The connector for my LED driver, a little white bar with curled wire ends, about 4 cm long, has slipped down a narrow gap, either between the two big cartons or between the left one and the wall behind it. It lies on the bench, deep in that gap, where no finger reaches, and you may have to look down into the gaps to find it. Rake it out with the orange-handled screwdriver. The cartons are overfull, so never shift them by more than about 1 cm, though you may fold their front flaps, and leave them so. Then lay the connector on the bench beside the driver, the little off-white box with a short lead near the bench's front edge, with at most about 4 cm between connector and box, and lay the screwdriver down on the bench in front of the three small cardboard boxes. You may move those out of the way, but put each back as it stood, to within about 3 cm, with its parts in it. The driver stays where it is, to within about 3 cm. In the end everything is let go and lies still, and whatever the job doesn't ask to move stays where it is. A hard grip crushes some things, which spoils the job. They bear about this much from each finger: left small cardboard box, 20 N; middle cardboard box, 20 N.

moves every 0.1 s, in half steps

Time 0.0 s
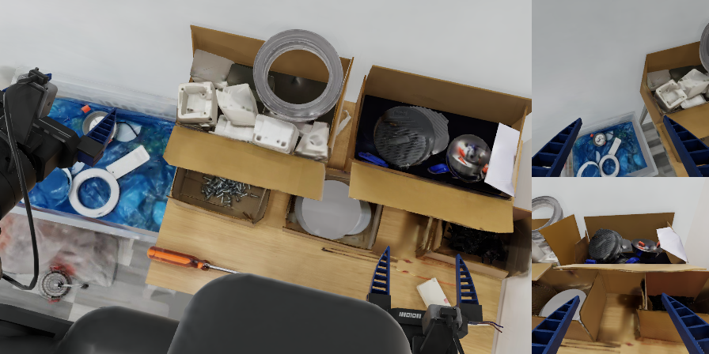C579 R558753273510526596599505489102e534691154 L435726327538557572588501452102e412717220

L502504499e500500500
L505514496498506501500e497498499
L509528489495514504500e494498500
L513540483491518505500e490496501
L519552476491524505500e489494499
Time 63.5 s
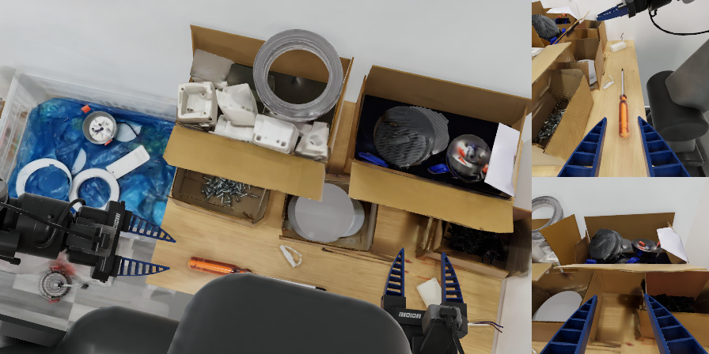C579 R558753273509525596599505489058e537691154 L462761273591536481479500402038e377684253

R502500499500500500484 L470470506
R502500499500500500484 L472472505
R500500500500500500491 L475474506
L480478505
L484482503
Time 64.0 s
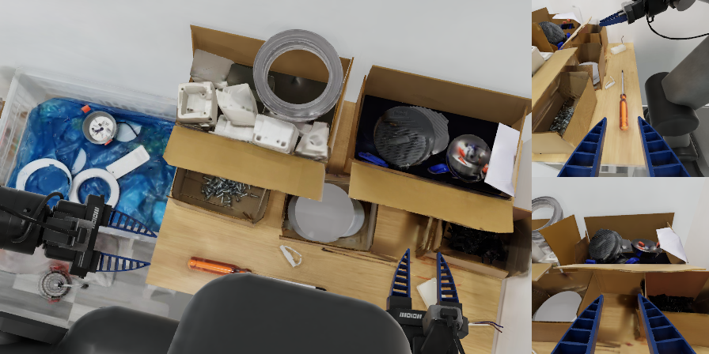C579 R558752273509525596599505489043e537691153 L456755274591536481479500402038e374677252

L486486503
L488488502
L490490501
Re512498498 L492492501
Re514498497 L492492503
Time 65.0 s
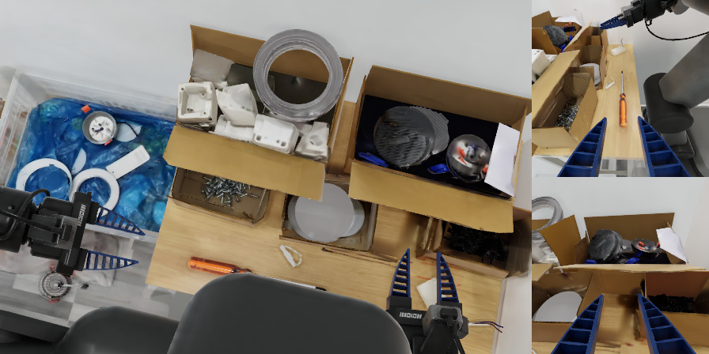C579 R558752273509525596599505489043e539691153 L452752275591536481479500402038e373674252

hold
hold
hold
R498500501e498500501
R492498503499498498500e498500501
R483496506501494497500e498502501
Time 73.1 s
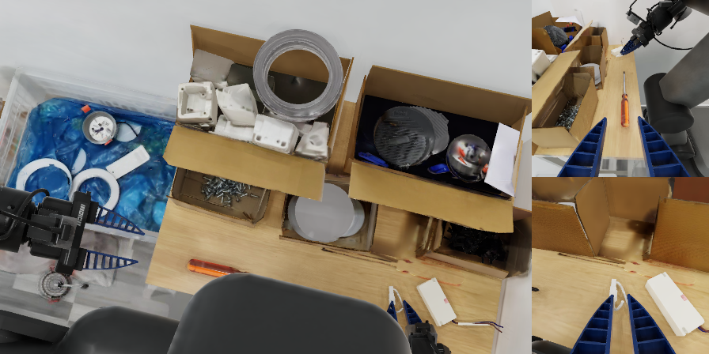C579 R555782254497558581600500503017e540691153 L452751275591536481479500402038e373674252

R510504492
R501502497
hold
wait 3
R506508498
R510512499498502501490
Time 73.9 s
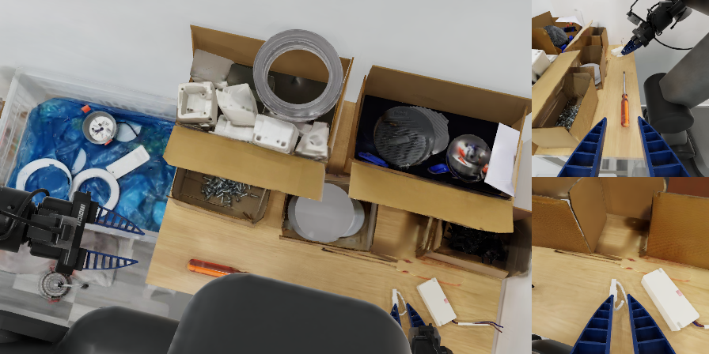C579 R556784253498559581600500503016e540691153 L452751275591536481479500402038e373674252

R513512500e520504502
R511510501
R506510498
R504506501
R506508500
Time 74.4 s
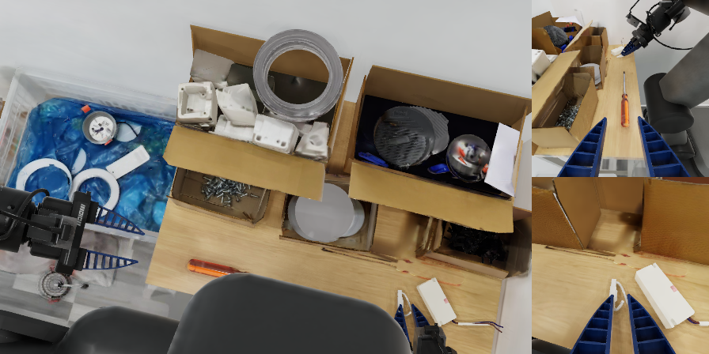C579 R558786252498559581600500502016e543692154 L452751275591536481479500402038e373674252

R504510501e511504502
R503506501500500500517e513502502
R498504501500498500517
R498502501500500500513
hold
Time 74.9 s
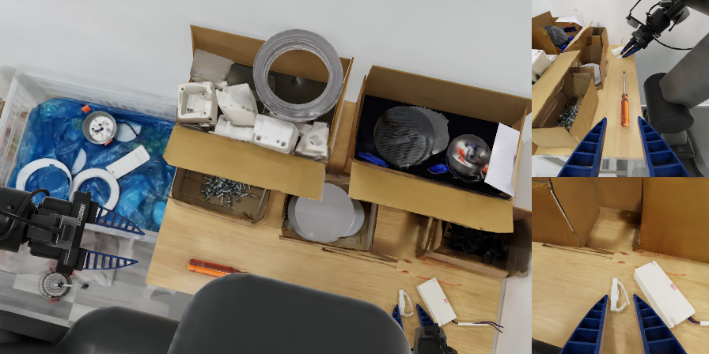C579 R559787252498559581600500502031e544693154 L452751275591536481479500402038e373674252

hold
hold
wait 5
R499486498e500490494
R499452496504500501500e493470479
R496414495506500500500e486448467
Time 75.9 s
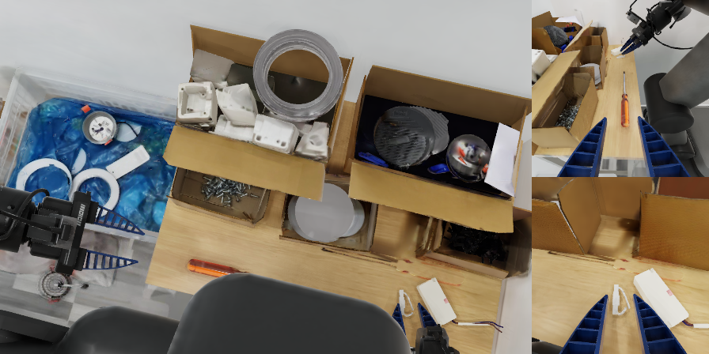C579 R558781253498558582600501502031e543689152 L452751275591536481479500402038e373674252

R496394493506500500500e481434462
R494396494506498498500e480434467
R496430495e487454479
R499470496e495478491
R499492498
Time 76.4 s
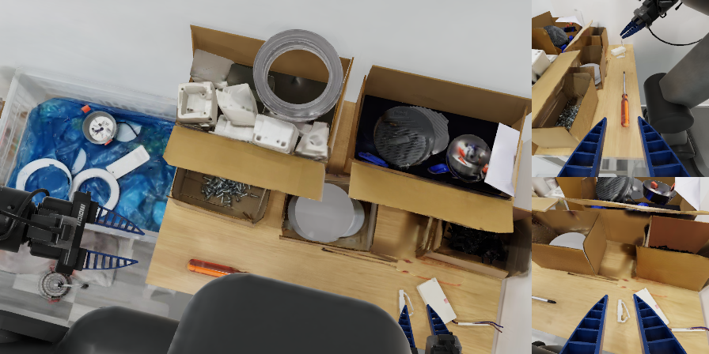C579 R557764252498555584600500502031e539678147 L452751275591536481479500402038e373674252

hold
hold
hold
hold
hold
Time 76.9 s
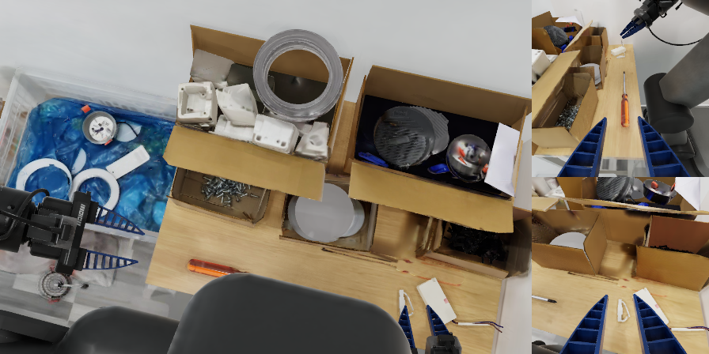C579 R557764252498555583600500502031e539678146 L452751275591536481479500402038e373674252

hold
hold
hold
hold
hold
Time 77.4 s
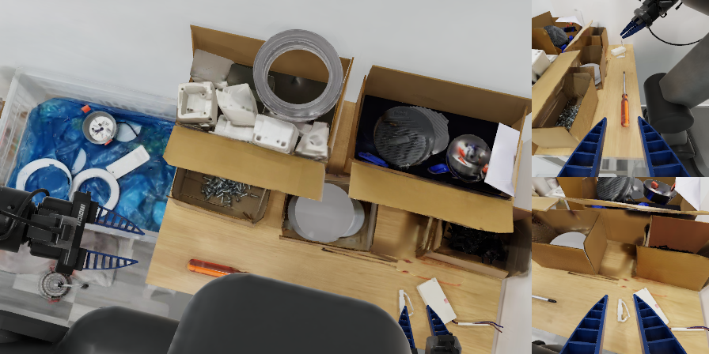C579 R557764252498555583600500502031e539678146 L452751275591536481479500402038e373674252

hold
hold
hold
hold
hold
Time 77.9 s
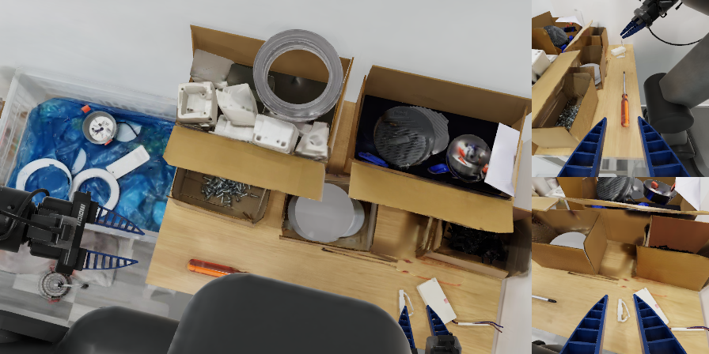C579 R557764252498555583600500502031e539678146 L452751275591536481479500402038e373674252

done
